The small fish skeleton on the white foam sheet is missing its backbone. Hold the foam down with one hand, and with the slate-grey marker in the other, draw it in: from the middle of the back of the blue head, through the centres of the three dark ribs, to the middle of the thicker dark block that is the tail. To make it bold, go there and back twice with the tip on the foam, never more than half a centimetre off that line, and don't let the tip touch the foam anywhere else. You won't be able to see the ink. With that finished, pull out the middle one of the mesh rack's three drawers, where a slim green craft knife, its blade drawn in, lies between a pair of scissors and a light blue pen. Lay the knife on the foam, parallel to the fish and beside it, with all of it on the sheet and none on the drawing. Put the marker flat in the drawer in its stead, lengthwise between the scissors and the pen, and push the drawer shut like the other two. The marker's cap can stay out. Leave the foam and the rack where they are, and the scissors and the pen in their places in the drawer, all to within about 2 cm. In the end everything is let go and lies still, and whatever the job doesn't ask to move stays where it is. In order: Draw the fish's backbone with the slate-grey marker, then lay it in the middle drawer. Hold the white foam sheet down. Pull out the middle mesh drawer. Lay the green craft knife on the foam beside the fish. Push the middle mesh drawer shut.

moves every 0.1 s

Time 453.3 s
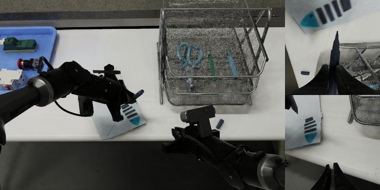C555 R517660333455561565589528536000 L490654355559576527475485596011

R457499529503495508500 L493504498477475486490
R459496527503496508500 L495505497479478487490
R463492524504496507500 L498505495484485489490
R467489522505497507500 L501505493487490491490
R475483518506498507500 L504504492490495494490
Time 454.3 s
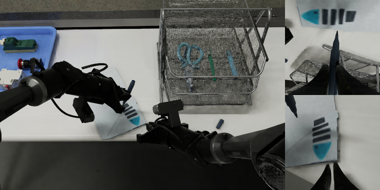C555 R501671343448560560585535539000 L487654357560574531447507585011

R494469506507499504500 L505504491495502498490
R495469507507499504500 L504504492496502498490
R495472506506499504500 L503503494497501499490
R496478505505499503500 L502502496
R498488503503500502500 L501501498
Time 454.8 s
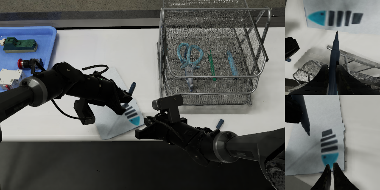C555 R499665345445556563584535542000 L488655356561574528448510585011

R500495501
R500498501
hold
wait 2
R499503502 L502502500499500500490
R498506503 L503504500498499499490
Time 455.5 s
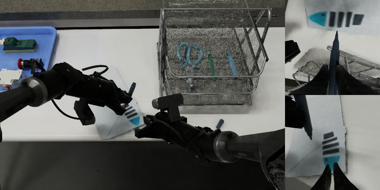C555 R499664345445554563583536542000 L488656355561574528448512585011

R495513507501500499500 L507508501497496498490
R493520510502500498500 L512510501495495497490
R492524510 L514512502495494497490
R493523508 L514512503496494498490
R495518505 L511508504498495498490
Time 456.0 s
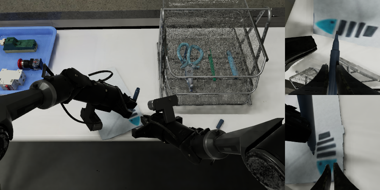C555 R497671349446554564584534543000 L491662354561575525443520580011

R497515502 L509504505500497499490
R498513501 L507502505
R499512500 L507502505
R499509500 L506499505
R500508499 L505498505
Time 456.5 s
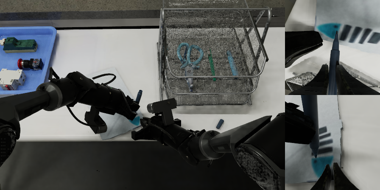C555 R497675349446554564584534543000 L493664354561575525441522578011

R501509498 L504497505503500500490
R501509498 L504497505503500500490
R501509497 L504496505503500500490
R502508496 L503496504503501500490
R502507496 L503496504503501500490
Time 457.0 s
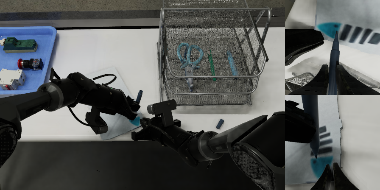C555 R496676349445553565584534543000 L493665355561575525441522577011

R502507496 L503495504503501500490
R502507496 L503496504
R502507496 L502497502
R502506496 L501498501
R502505496
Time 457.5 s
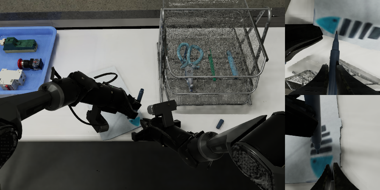C555 R497676349445553565584534543000 L494664355561574526441520578011

R502505497
R501504498
R501504498
R501504498
R501504498
R501503498
R501503499
R501503499
R501503499
R501503499
R501502499
R501502499
R501502499
R501502499
R501502499
R501502499
R501502499
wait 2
R500504499 L500503501500499500490
R500507499 L500505502499498500490
R500507499 L500505501
R500506499 L500507500
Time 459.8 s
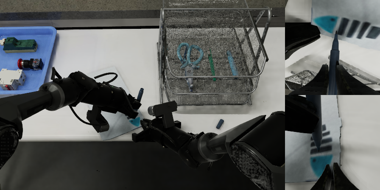C555 R497676349445552565583534543000 L494664356561574527440520578011

R500506499 L500508500
R500506499 L500508500
R500506499 L500508499498499500490
R500506499 L500507499
R501506499 L500505498
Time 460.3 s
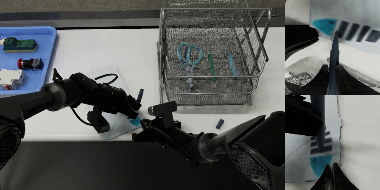C555 R497676349445552565583534543000 L494666356561575527440521577011

R501506500 L500504498
R501506500 L500503499
R500506499 L500504499
R500506499 L500503499
R500506499 L500502499
R500506499 L500502499
R500506499 L500502499
R500506499 L500502499
R501506499 L500502499
R501506500
R501506500
R500506499 L500501498
R500506499 L501501496499502500490
R500506499 L501501496
R500506499 L501501496
R500506499 L501501497
R500506499 L501501497
R501506499 L500501499500500500490
R501506499 L498501501501500501490
R501506499 L495501505502498502490
R500506499 L492501510504496503490
R500506499 L488501515506495504490
R500506499 L485501518507493505490
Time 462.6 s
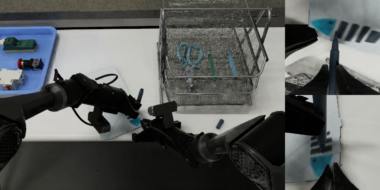C555 R497676349445552565583534543000 L494666357560575529438520576011

R500506499 L482501521508492506490
R500506499 L481501522509492507490
R501506499 L480501522509493507490
R501506500 L480501520508493507490
R501506499 L482501517507494506490
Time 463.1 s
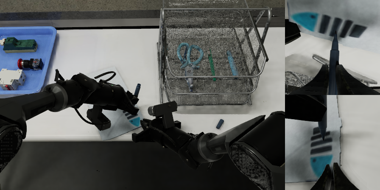C555 R497676349445552565583534543000 L491666362555575538432513572011

R500506499 L483501515506495506490
R500506499 L486501512505497505490
R500506499 L488501509504498504490
R500506499 L488501508504498504490
R500506499 L489501508504499504490
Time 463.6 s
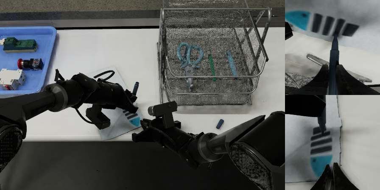C555 R497676349445552565583534543000 L490666363553575541430510571011

R500506499 L489501508504498504490
R501506499 L490501507503499503490
R501506499 L492501504502499502490
R501506499 L495501502
R500506499 L498502500
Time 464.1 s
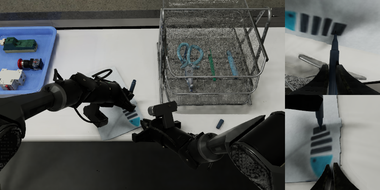C555 R497676349445552565583534543000 L488666366550574544429506571011

R500506499
R500506499
R500506499
R500506499 L501501497498501499490
R501506499 L503501495497502499490
R501506499 L506502491496503498490
R501506499 L510502487495505497490
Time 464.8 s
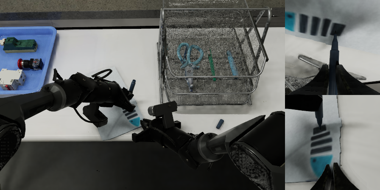C555 R497676349445552565583534543000 L488666366550575544430506571011

R500506499 L513502483493507496490
R500506499 L516502478492508495490
R500506499 L520502474490509494490
R501506499 L522502472490510494490
R500506499 L522502472490510494490
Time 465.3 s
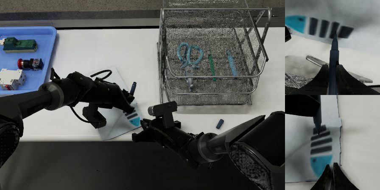C555 R497676349445552565583534543000 L489666363555575538433512574011

R500506499 L521502472490510495490
R500506499 L520502475491508495490
R501506499 L518501477492507496490
R501506499 L516501480493506496490
R501506499 L515501482494505497490
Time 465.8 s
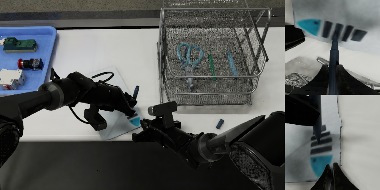C555 R497676349445552565583534543000 L491666359558575532437516576011

R500506499 L514501484495505497490
R500506499 L514501485495504497490
R500506499 L514501485495504497490
R500506499 L513501485495504497490
R500506499 L512501486495504497490
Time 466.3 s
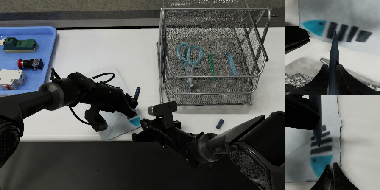C555 R497676349445552565583534543000 L492666358559575529439518577011

R501506499 L510501489496503498490
R501506499 L506501493497501499490
R500506499 L502500498
R500506499 L499500502
R501506499 L498500503
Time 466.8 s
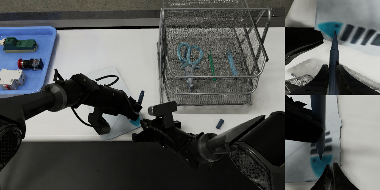C555 R497676349445552565583534543000 L494667355561575525440523577011

R501506499 L498500503
R500506499 L498499503
R500506499 L498499503
R500506499 L498499502
R501506499 L498500502
R501506499 L499500502
R501506499 L499499502
R500506499 L499500502
R500506499 L499500502
R500506499 L499500502
R500506499
R500506499
R501506499 L498500504502499500490
R501506499 L497500506503499501490
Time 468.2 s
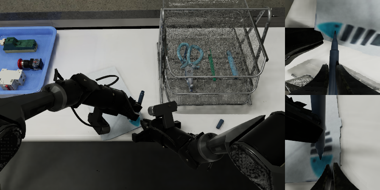C555 R497676349445552566583534543000 L494667355561575525441522577011

R500506499 L494500509504497502490
R500506499 L491500513505495503490
R500506499 L487500517506493504490
R501506499 L484500522508492505490
R501506499 L481500525509491506490
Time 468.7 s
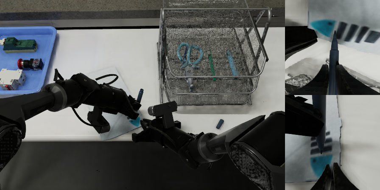C555 R497676349445552566583534543000 L493666357559575529438518577011

R500506499 L480500525509491506490
R500506499 L481500523509491506490
R500507499 L482499521508492505490
R501506499 L483500517506493505490
R501506499 L486500514505495504490
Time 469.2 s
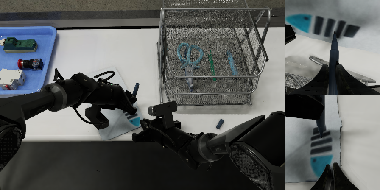C555 R497676349445552566583534543000 L490666362553575538433510574011

R501506499 L488500511504496503490
R500506499 L488500510504496503490
R500506499 L489500510503496502490
R500506499 L489500509503496502490
R500506499 L490500508503496502490
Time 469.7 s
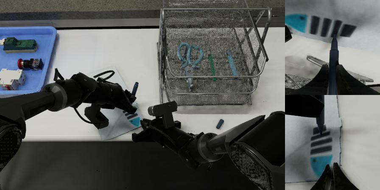C555 R497676349445552566583534543000 L490666363552575540432508573011

R501506499 L490500508503496502490
R501506499 L491500507502497502490
R501506499 L494501504
R500506499 L497501500
R500506499 L500500499
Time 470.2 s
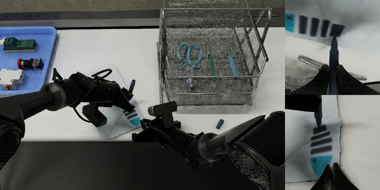C555 R497676349445552566583534543000 L487666366550575543430505571011

R500506499
R501507499
R501506499 L502500497499501499490
R500506499 L504501495498502499491
R500506499 L508501491497503498491
R500506499 L511501488495504496490
R500506499 L515501484494506495491
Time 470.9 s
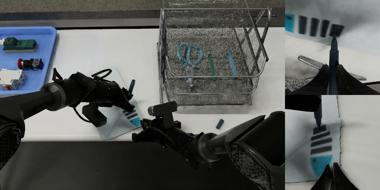C555 R497676349445552566583534543000 L487666366550575543430505571011

R501507499 L518501480492507494490
R501506499 L520502477491508494491
R500506499 L520502475491508494490
R500506499 L521501475491508494490
R500506499 L521501475491509494491
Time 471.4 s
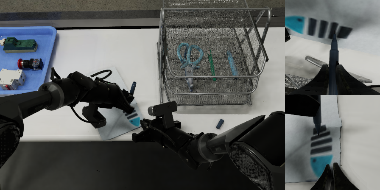C555 R497676349445552566583534543000 L488666363554575538433511574011

R500506499 L520501476491508494491
R501506499 L519501478492507495491
R501506499 L517501480493506495491
R500506499 L516501482494505496490
R500506499 L516501483494505496491
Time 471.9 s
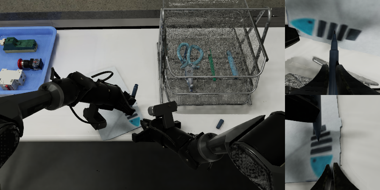C555 R497676349445552566583534543000 L490666361556575534435514575011

R500506499 L515500484494505496491
R501506499 L515501484495505496491
R501506499 L515501484495504496491
R500506499 L513500487496504497490
R500506499 L510500490497503498490
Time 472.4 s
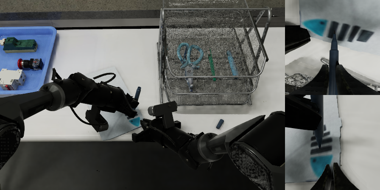C555 R497676349445552566583534543000 L492666358559575530438518577011

R500506499 L505500494
R500506499
R500506499
R501506499 L499500502
R501506499 L499500502
R501506499
R500506499 L499499502
R500506499
R500506499
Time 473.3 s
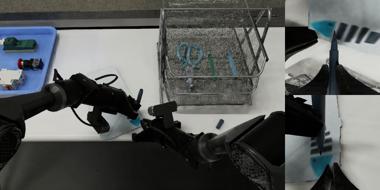C555 R497676349445552566583534543000 L494667356560575528439520577011

R501506499
R501506499
R500506499 L500497502
R500506499 L500493502502500499491
R500506499 L499485503504500499491
R501506499 L498477504507502500491
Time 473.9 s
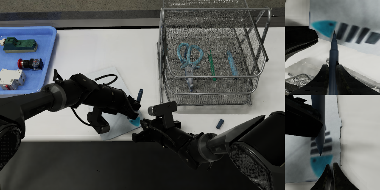C555 R497676349445552566583534543000 L494666356560575528439520577011

R500506499 L489470502512507504491
R500506499 L481465501516511508491
R500504500 L468466498521519516491
R500502501 L456470497523523521491
R500494499 L448473495525527526491
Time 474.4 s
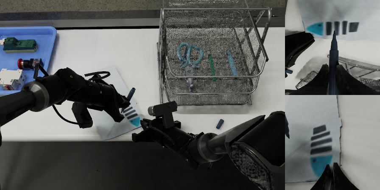C555 R497676349445552565583534543000 L484658353555578530455497589011

R501487498 L445475494525528528491
R507478494501498496500 L444476495525528530491
R513469492504496495500 L444477496524528531491
R524462492512492489500 L444477496523528532491
R532456496519488485500 L443476497523527532491
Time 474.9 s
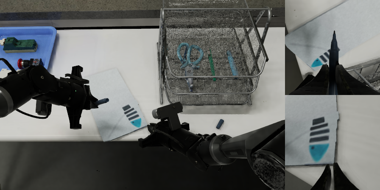C555 R504672343448559562585524547000 L463650348537587533501465593011

R541456498524485479500 L443476498523527533491
R547459499527483475500 L444476499522527534491
R550463501528483472534 L447477500521526533491
R550465503528483471534 L450477501519524532491
R548468505528484471524 L461480504516519526491
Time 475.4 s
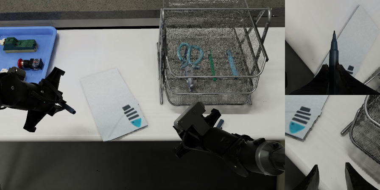C555 R524661339455559568570476567031 L444643343517589542547455576011

R547470507527485471505 L470483507513514520491
R545472510525487472500 L482488510510509513491
R543474512524488472500 L488491511508505508491
R539476514522489473500 L492493512507503506491
R537478516520490474500 L493493513507503505491
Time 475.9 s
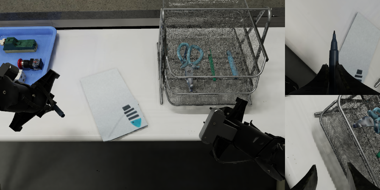C555 R543655341464555576538435565033 L439642342512589544557457570011

R535480519518491476500 L493492513507503505491
R534482521517492477500 L493492513507503504491
R529483523515493480500 L494492512507502503491
R525481525515493483500 L497493510506501502491
R518482524513494489500 L499495507504500501491
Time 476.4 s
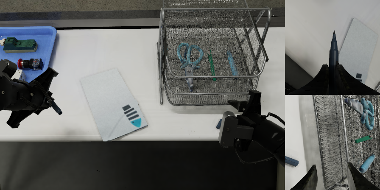C555 R556652345472553580508418557033 L438640344510587548560456567011

R512485521510496492500 L500497504
R506487517507498497500 L500498502
R502487514506499499500 L500499501
R501488512505500501500 L501499501
R501488512505500502500
